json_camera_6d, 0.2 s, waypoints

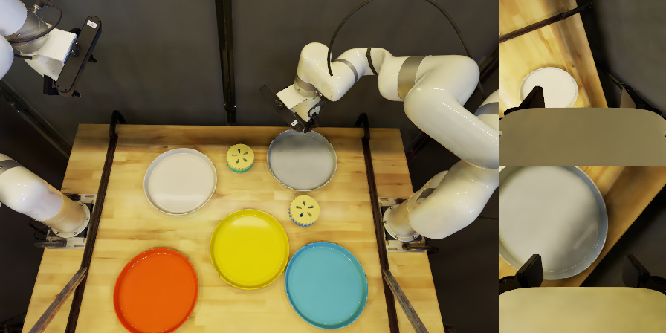R 160 -151 1066, -2 43 90, -57 -74 34, 88. L -419 -224 818, 12 22 97, 32 -93 17, 89. Camera 1057, 1 -43 -90
{"right": {"position": [0.160, -0.151, 1.066], "rotation": [-0.819, 0.513, -0.259, -0.574, -0.744, 0.343], "gripper": 0.088}, "left": {"position": [-0.419, -0.224, 0.818], "rotation": [-0.939, -0.296, 0.178, 0.325, -0.931, 0.169], "gripper": 0.089}}

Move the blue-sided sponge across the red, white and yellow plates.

{"right": {"position": [0.208, -0.153, 1.060], "rotation": [-0.822, 0.508, -0.258, -0.570, -0.748, 0.341], "gripper": 0.089}, "left": {"position": [-0.365, -0.195, 0.836], "rotation": [-0.950, -0.265, 0.163, 0.295, -0.935, 0.200], "gripper": 0.089}}
